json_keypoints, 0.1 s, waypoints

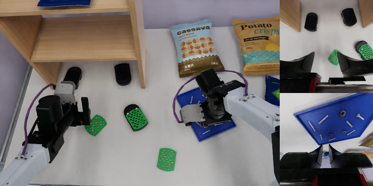R 307 -225 48, 12 -4 -99, 98 19 11, 21. L 316 290 84, 81 -3 -59, -5 -100 -1, 83. Camera -14 -12 852, 46 9 -88, 4 -100 -8
{"right": {"points": [292.5, -220.4, 166.6, 287.2, -229.1, 45.3, 327.1, -221.3, 49.9]}, "left": {"points": [218.7, 293.8, 154.6, 313.4, 238.2, 84.0, 318.2, 341.1, 84.5]}}

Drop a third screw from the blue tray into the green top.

{"right": {"points": [291.0, -226.5, 158.6, 277.3, -238.5, 38.2, 318.1, -231.0, 40.0]}, "left": {"points": [218.7, 293.0, 155.4, 312.9, 237.5, 84.2, 317.9, 339.8, 84.7]}}
